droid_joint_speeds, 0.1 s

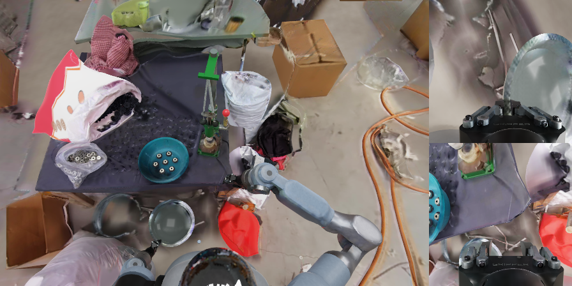R joints 1 45 -37 113 157 -17 73, 436 -31 123, 18 38 -91, -13 -90 -41, 49. L joints 106 -70 -37 -102 -92 18 -20, 193 303 -215, 50 -13 -86, 76 -40 51, 13. Camera 66 15 1181, 48 3 -88, 9 -100 1

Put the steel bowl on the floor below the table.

[0.00, 0.00, 0.00, 0.00, 0.00, 0.00, 0.00, 0.52, -0.66, -0.13, 0.44, 0.80, 0.34, -0.09, 0.23, 1.00]
